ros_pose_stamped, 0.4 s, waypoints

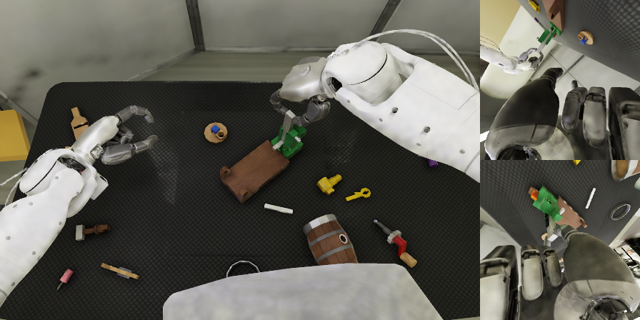R 571 -54 172, 1 2 -100, -76 -65 -2, 18, tips -38 -84 196, -35 -107 196, -18 -77 99, 1 -78 93, 19 -85 82. L 545 252 149, 29 -82 -49, 95 32 2, 34, tips -48 77 197, -46 118 198, -21 74 101, -1 77 95, 18 83 84. Camera 176 52 786, 42 0 -91, 1 -100 0
right_pose: {position: {x: 0.5705, y: -0.0541, z: 0.1720}, orientation: {x: -0.909, y: 0.418, z: 0.000, w: 0.011}}
right_gripper: {position: 0.0181}
right_thumb: {thumb_x: -0.0378, thumb_y: -0.0839, thumb_z: 0.1961}
right_index: {index_x: -0.0354, index_y: -0.1070, index_z: 0.1960}
right_middle: {middle_x: -0.0185, middle_y: -0.0769, middle_z: 0.0992}
right_ring: {ring_x: 0.0013, ring_y: -0.0783, ring_z: 0.0932}
right_little: {little_x: 0.0191, little_y: -0.0848, little_z: 0.0820}
left_pose: {position: {x: 0.5454, y: 0.2521, z: 0.1486}, orientation: {x: 0.508, y: 0.699, z: -0.287, w: 0.413}}
left_gripper: {position: 0.0337}
left_thumb: {thumb_x: -0.0480, thumb_y: 0.0769, thumb_z: 0.1971}
left_index: {index_x: -0.0464, index_y: 0.1183, index_z: 0.1981}
left_middle: {middle_x: -0.0210, middle_y: 0.0742, middle_z: 0.1014}
left_ring: {ring_x: -0.0010, ring_y: 0.0768, ring_z: 0.0947}
left_little: {little_x: 0.0176, little_y: 0.0830, little_z: 0.0836}

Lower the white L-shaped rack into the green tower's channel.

right_pose: {position: {x: 0.5706, y: -0.0547, z: 0.1648}, orientation: {x: -0.908, y: 0.418, z: 0.000, w: 0.011}}
right_gripper: {position: 0.0000}
right_thumb: {thumb_x: -0.0378, thumb_y: -0.0838, thumb_z: 0.1962}
right_index: {index_x: -0.0357, index_y: -0.1079, index_z: 0.1964}
left_pose: {position: {x: 0.5453, y: 0.2521, z: 0.1484}, orientation: {x: 0.508, y: 0.699, z: -0.286, w: 0.414}}
left_gripper: {position: 0.0365}
left_thumb: {thumb_x: -0.0479, thumb_y: 0.0771, thumb_z: 0.1970}
left_index: {index_x: -0.0462, index_y: 0.1179, index_z: 0.1979}
left_little: {little_x: 0.0175, little_y: 0.0831, little_z: 0.0835}
